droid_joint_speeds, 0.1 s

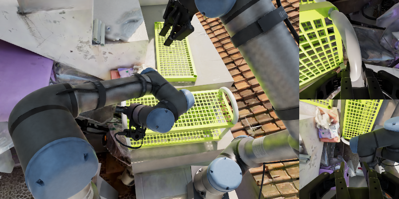R joints -49 -77 -71 -105 112 -246, 325 -65 676, -5 45 -89, -95 -31 -10, 41. L joints -140 -102 -104 -250 222 -54, 257 102 346, 53 53 -67, -18 83 52, 24. Camera -153 -29 1019, 57 2 -82, 3 -100 0

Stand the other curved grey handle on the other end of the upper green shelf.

[0.00, 0.00, 0.00, 0.00, 0.00, 0.00, 0.54, 0.00, -0.01, -0.01, 0.02, 0.00, -0.01, 1.00]
